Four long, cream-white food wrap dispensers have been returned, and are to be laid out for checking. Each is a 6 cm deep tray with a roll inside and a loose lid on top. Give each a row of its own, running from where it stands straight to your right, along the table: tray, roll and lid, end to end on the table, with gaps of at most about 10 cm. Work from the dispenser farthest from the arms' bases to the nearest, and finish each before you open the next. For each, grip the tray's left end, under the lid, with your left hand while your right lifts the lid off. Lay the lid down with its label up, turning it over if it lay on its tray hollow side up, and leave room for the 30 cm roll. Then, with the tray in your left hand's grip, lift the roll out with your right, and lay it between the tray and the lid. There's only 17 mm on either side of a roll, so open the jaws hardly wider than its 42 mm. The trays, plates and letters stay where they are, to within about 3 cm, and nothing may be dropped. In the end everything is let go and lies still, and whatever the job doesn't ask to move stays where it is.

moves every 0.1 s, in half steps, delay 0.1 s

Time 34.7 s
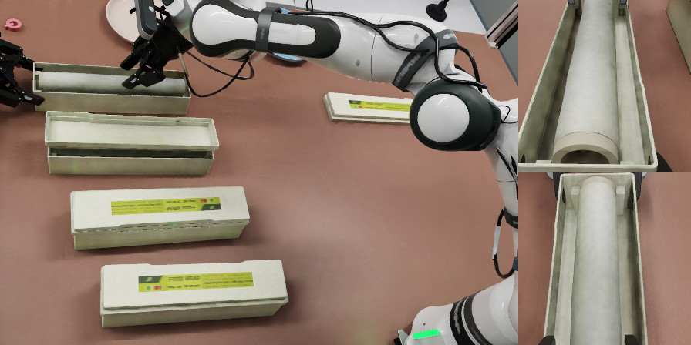C554 R495705435446583487477501597048e621615376 L457716427584550520523500403081e358621325

R495504503
R496498505
R497498502
hold
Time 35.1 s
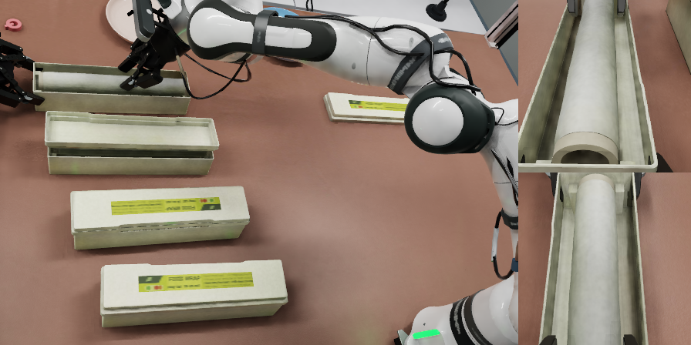C554 R494706436445583487477500597047e620617375 L457716427584550520523500403081e358621325

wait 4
R498502501
hold
hold
hold
R498502501
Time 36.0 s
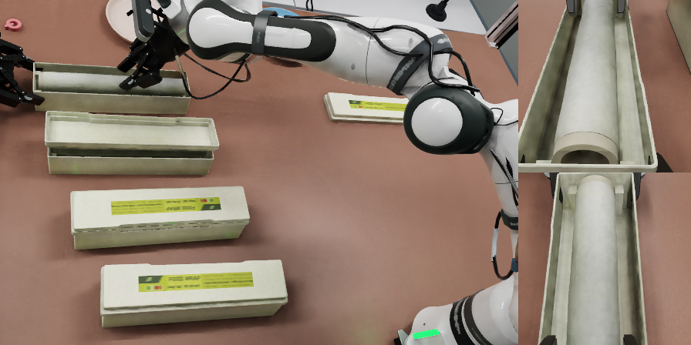C554 R493707436445583487477500597047e620618375 L457716427584550520523500403081e358621325

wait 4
R498500501
R498502501
hold
R496506498
R494510499
R492512498
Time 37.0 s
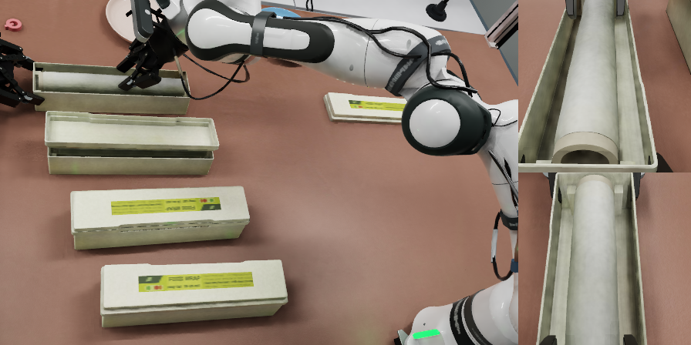C554 R493707436445583487477500597047e620618375 L457716427584550520523500403081e358621325

R490514499
R490514499
R490514499
R490512499
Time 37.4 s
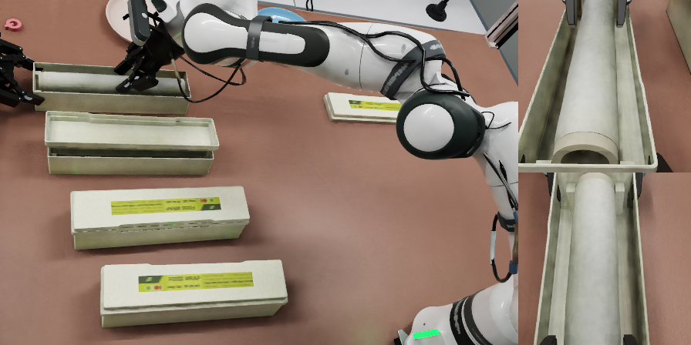C554 R492709435445583487477500597047e618621374 L457716427584550520523500403081e358621325

R490512499
R492512498
R491512496
R492512495
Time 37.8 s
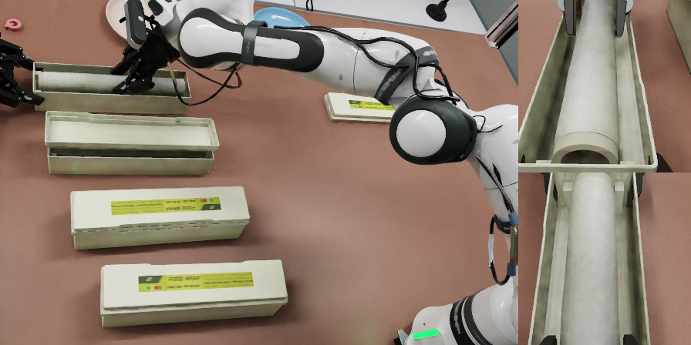C554 R490711435445582488477499597047e617624374 L457716427584550520523500403081e358621325

R492512495
R495508496
R497504499
R499500498
